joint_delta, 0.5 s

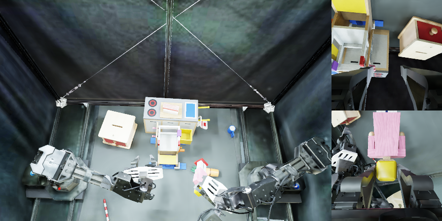R joints 29 -17 4 -25 79 -28, -88 -124 346, 18 52 -84, -49 -69 -53, 32. L joints -16 11 1 43 94 65, 57 85 234, 72 4 -69, -8 100 -3, 42. Camera -214 14 1245, 44 -1 -90, 2 -100 2

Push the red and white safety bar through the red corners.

R500500500500500500468 L442466550390481419502
